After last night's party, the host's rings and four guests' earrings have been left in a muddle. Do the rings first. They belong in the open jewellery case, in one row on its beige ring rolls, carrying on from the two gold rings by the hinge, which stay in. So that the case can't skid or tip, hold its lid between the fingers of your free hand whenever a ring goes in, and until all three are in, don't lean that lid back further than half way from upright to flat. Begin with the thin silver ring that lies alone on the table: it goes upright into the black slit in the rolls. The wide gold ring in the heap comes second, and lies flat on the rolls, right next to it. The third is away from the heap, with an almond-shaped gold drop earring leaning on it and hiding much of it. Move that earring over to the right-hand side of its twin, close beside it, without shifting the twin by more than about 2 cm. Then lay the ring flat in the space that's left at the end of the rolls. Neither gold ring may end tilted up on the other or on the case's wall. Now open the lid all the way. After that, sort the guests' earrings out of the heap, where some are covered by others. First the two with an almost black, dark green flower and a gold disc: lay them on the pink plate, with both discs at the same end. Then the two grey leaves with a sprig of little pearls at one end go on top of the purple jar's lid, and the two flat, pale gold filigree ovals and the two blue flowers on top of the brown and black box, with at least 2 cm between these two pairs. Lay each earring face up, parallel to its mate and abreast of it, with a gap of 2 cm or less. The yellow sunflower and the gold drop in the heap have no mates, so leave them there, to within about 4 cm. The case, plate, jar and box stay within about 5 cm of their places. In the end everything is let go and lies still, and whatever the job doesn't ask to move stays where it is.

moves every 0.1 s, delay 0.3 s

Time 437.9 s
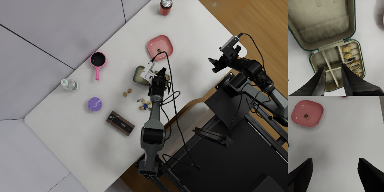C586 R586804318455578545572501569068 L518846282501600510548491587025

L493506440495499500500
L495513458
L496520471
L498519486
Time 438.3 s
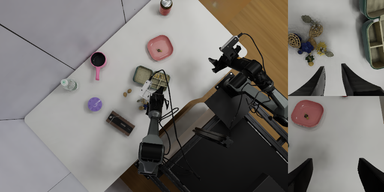C586 R586804318455578545572501569068 L516847258500600499547501588028

L499515494503499500500
L499508500503499500500
L499504501
L499503501
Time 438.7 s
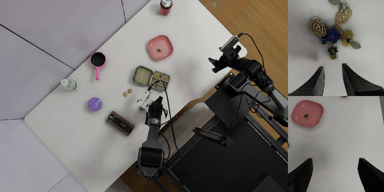C586 R586804318455578545572501569068 L515853250500600498547502588028

L499502500
L499502500
L499502500
L499502500
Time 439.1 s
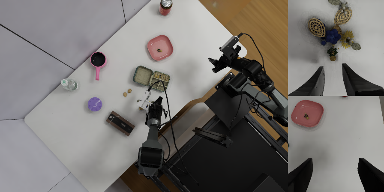C586 R586804318455578545572501569068 L515854250500600499547501588028

hold
hold
hold
hold
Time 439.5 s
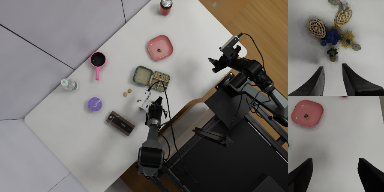C586 R586804318455578545572501569068 L515854250500600500547500588028

L496502502505507508500
L493504504511515515500
L493504505513518518500
L494502508514518517500
L496502508510512511500
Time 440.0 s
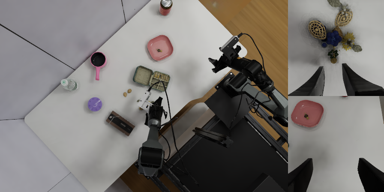C586 R586804318455578545572501569068 L513856249490599505555501584028

L498504508507506506500
L500506506504502502500
L501510502
L501507500
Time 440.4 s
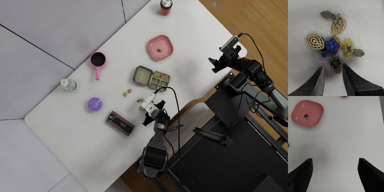C586 R586804318455578545572501569068 L511858251479596517565500576028

L502504500
hold
hold
hold
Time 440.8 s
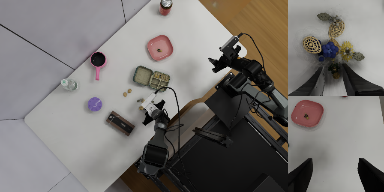C586 R586804318455578545572501569068 L511860252479596518565500576028

hold
hold
L501501500500501500483
L501501500500500500483
L501501500500500500490
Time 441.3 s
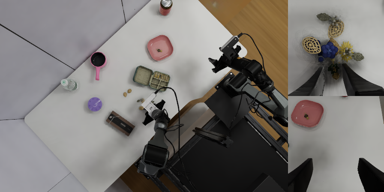C586 R586804318455578545572501569068 L511860252479596518565500576025

L501500500500500499494
L501500500500500499494
L500501500499500500494
L504490500500500499504
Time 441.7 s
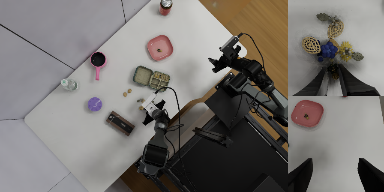C586 R586804318455578545572501569068 L511860252479596519565500576017

L507480500501500499500
L508471503
L506463508503499500500
L508466532505495499500
L510472553508493498500
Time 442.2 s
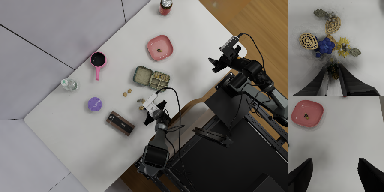C586 R586804318455578545572501569068 L514856252481596519566499575017

L513477573510491497500
L513482580510490497500
L511486582510488496500
L509487583510487496500
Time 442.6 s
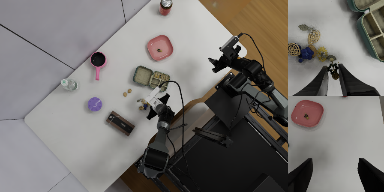C586 R586804318455578545572501569068 L519849267482595526563491577017

L507489583510487495500
L506490583511487494500
L504491583512487493500
L503493583513486493500
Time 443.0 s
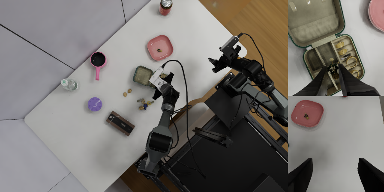C586 R586804318455578545572501569068 L525847300484592537553477581017

L500495576512486493500
L497497568512487492500
L494499553510489493500
L494501543509490493500
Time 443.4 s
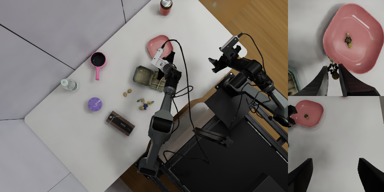C586 R586804318455578545572501569068 L528849324485587546542463583017

L493502526506493495500
L493502514503495498500
L494497506501497499500
L495491503
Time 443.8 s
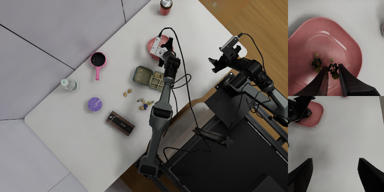C586 R586804318455578545572501569068 L527853340486583554531452582017

L495488502
L495486501
L495487501
L494487501
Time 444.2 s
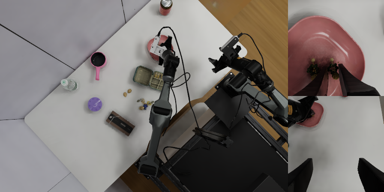C586 R586804318455578545572501569068 L527856341486583554530452582017

L495488501
L496489502
L498491502
L499493501
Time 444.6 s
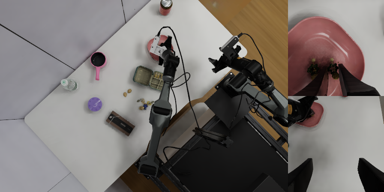C586 R586804318455578545572501569068 L526855341485583553528452583017

L500496501
hold
hold
L501502499
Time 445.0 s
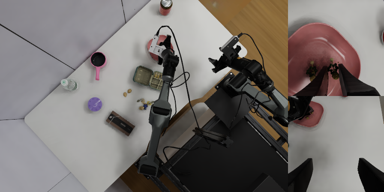C586 R586804318455578545572501569068 L526853342485583554528451583017

L500502499
L500502499
hold
hold
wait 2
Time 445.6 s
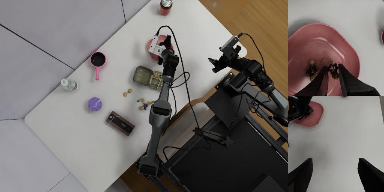C586 R586804318455578545572501569068 L526853341485583554528452583017

hold
hold
hold
hold
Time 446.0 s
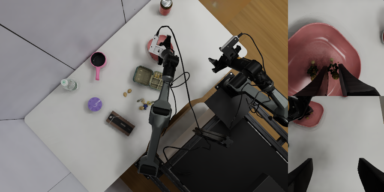C586 R586804318455578545572501569068 L526853341485583554528451583017

hold
L501503501500507504500
L501506502500513509500
L501510502500512508500
L500511502500508506500
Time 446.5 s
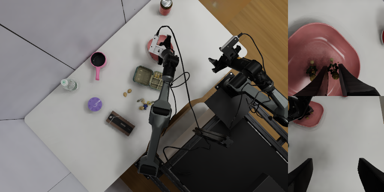C586 R586804318455578545572501569068 L526853341486583554529451582017

L499507501500504503500
L498505501
L498505500
L497504500
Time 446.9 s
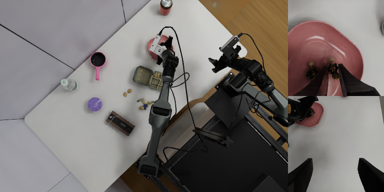C586 R586804318455578545572501569068 L527855342487582556540453579017

L497504500
L498504500
L498504500
L498504499
L499503499
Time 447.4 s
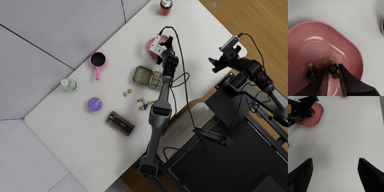C586 R586804318455578545572501569068 L527856342487582556541453578017

L499503500
hold
hold
hold
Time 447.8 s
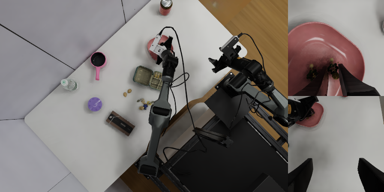C586 R586804318455578545572501569068 L526856342486582556542454578017

L500498500
hold
hold
L500499500500499500514
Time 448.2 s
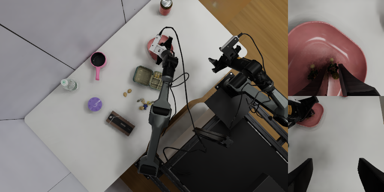C586 R586804318455578545572501569068 L526857342486582555542454578017

L500499500500500500506
hold
hold
hold
hold
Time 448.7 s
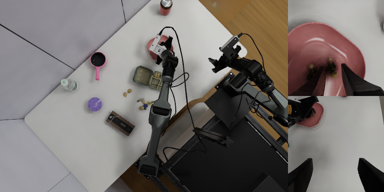C586 R586804318455578545572501569068 L526856342486582556542454578023

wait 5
L501490497
L501480495
L501471489500499499500
L501465484
L492473464496495496500
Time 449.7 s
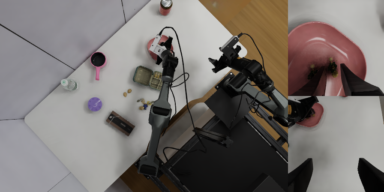C586 R586804318455578545572501569068 L526854341486582555542455579023

L483482449492491493500
L478491436490488491500
L476495430490487491500
L477499426491486491500
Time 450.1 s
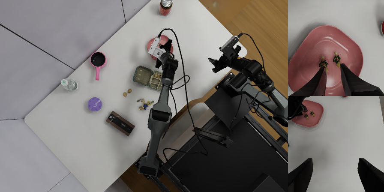C586 R586804318455578545572501569068 L524847330486586549538459583023

L480500425491487492500
L480502425492487492500
L478503425493487492500
L472504433488483491500
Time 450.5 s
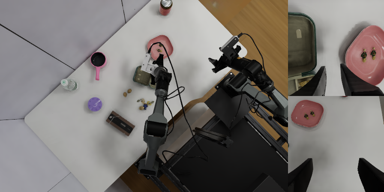C586 R586804318455578545572501569068 L513846301486593533521470593023

L467504441484478490500
L468502448481476488507
L472502447479477486507
L482510457484484488505
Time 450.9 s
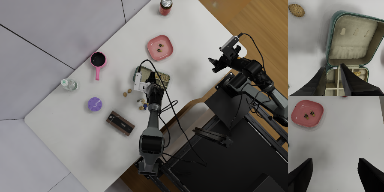C586 R586804318455578545572501569068 L503847280489598519500481598025

L490517467490490491500
L496519479495496495500
L500516489498498498500
L501510497
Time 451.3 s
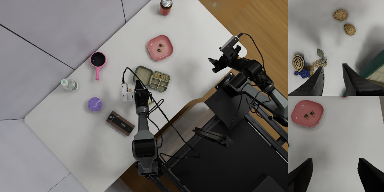C586 R586804318455578545572501569068 L496850266498600500481499598030

L502507500
L502505500
L502505500
L502505500
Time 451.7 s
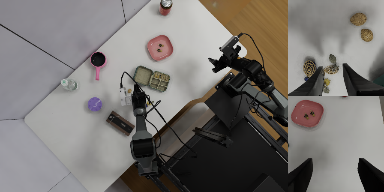C586 R586804318455578545572501569068 L495852264499600500480500598030

L502504500
L502504499
L502503499
L501502500
hold
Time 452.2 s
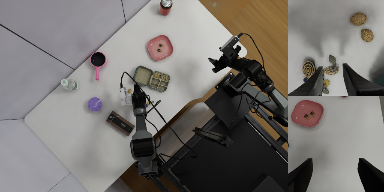C586 R586804318455578545572501569068 L495852264499600500480500598030

hold
hold
hold
L499506500
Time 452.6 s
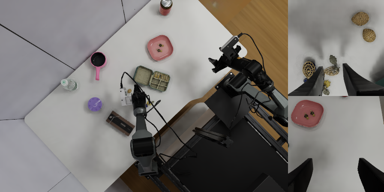C586 R586804318455578545572501569068 L496853264499600500480500598030

L498512499500501500500
L498515499
L498515499
L498513499
L498512499
L499508499
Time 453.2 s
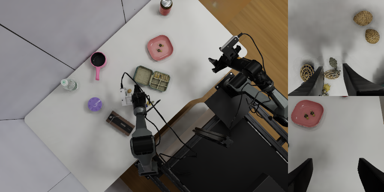C586 R586804318455578545572501569068 L496857264500600500480500598030

L499504499
L498501499
L498501499
L498501499
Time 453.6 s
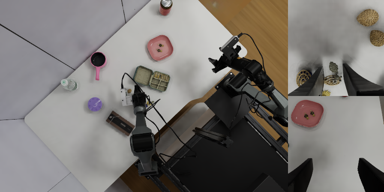C586 R586804318455578545572501569068 L496860264500600500480500598030

hold
hold
hold
hold
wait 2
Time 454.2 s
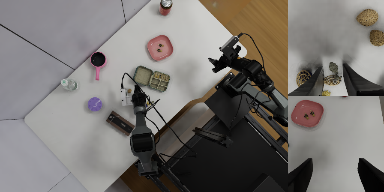C586 R586804318455578545572501569068 L496860264500600500481500598030

hold
L500501499500500500478
L500501499500500500478
L500501499500500500489
hold
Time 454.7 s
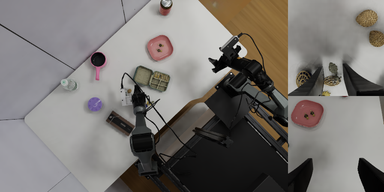C586 R586804318455578545572501569068 L496860264500600501480499598020

hold
hold
L501501499499501500505
hold
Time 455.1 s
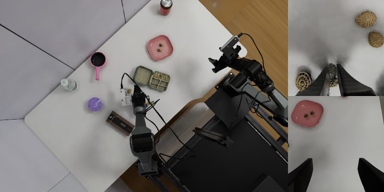C586 R586804318455578545572501569068 L495859264500600501481499598012

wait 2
L500496500500500500500
L500491502501500500500
L500484503502500500500
L500477505503500500500
L500461505503500500500
L501448505
L497441507503501500500
L492440508503502500500
L478454510503519501500
L465467512503536502500
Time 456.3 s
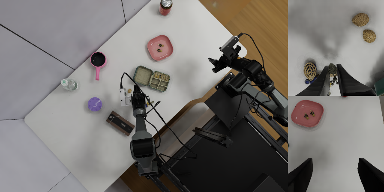C586 R586804318455578545572501569068 L495849264499600501481499598012

L452478512502551503500
L445484512502557504500
L441489508501559505500
L439491504501559505500
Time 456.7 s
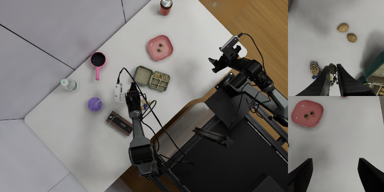C586 R586804318455578545572501569068 L483839266498600503521497598012

L438491500500559505500
L436490497500559505500
L436490493500560505500
L435490489500560506500
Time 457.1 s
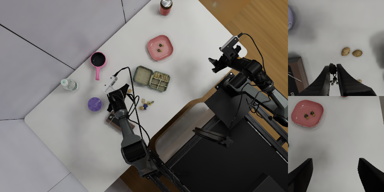C586 R586804318455578545572501569068 L465839266497600503570500571012

L441492487500553505500
L447493487500547505500
L463497492498533500500
L475501497495522496500
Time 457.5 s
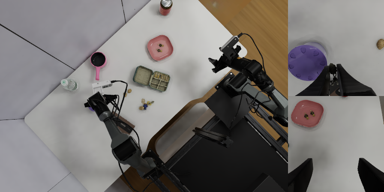C586 R586804318455578545572501569068 L441839259495600504600504507012

L488504502497511496500
L495506504499505498500
L498503505
L498500507
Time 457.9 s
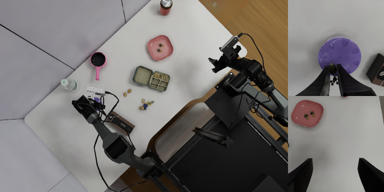C586 R586804318455578545572501569068 L433843256499600499598500482012

L498498506
L498499506503500501500
L498497506
L498496506
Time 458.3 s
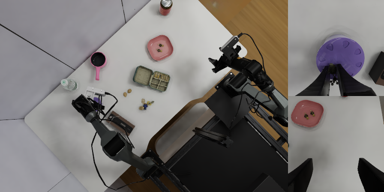C586 R586804318455578545572501569068 L433845256500600498598499482012

L498496506
L499496506
L499496507
L499496506
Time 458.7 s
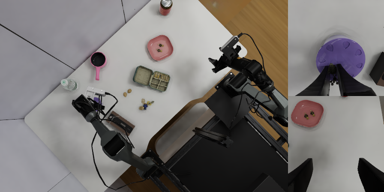C586 R586804318455578545572501569068 L433846256500600498598499481012

L498496506
L498496505
L499496504
L499497502
L499497501
L500497501
L500497501
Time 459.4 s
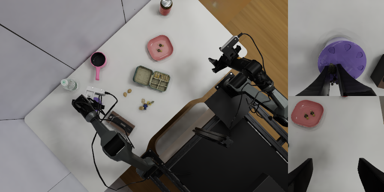C586 R586804318455578545572501569068 L433846257500600500598500482012

L500497501
L500498500
hold
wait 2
L500499500500500500514
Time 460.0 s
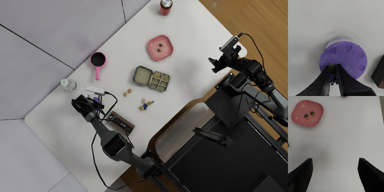C586 R586804318455578545572501569068 L432845258500600500598501482012

L500499500500500500508
hold
hold
hold
hold
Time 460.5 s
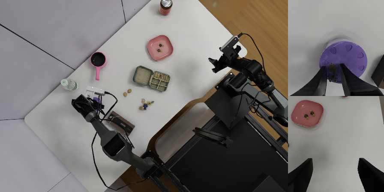C586 R586804318455578545572501569068 L432845258500600500598501482020

hold
L500492500502500502500
L500484501503500504500
L511483505503504503500
L523487509501507501500
L540495515499513500500
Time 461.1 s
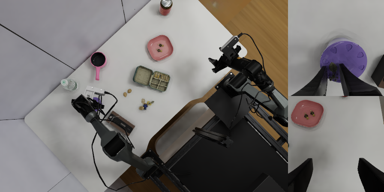C586 R586804318455578545572501569068 L433842258498600503598503481020

L552500519499517500500
L564502518498521500500
L568503517498523500500
L569503512499524500504
